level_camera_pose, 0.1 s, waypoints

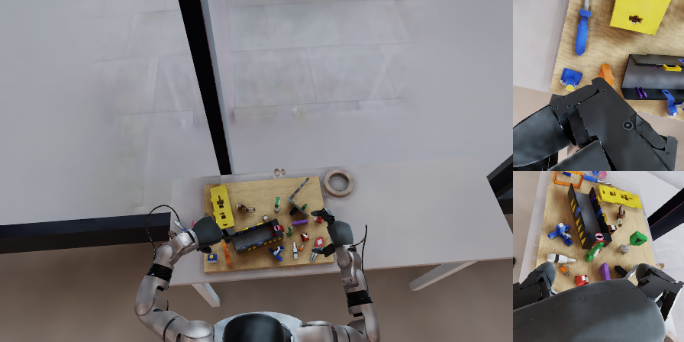R 152 1025 363, -76 59 27, -1 -43 90, 95, tips -17 20 126, -20 128 124, -47 34 57. L -146 1058 328, 23 94 -25, 89 -10 43, 48, tips 29 48 121, 31 105 127, 51 33 44. Camera 1173, -2 87 49, 100 2 0
R538756341424559527499457590095t500500500i500500500m500500500 L464765332523594475589490543048t500500500i500500500m500500500

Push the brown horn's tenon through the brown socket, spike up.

L461763333539590479580478555060t500499500i500501500
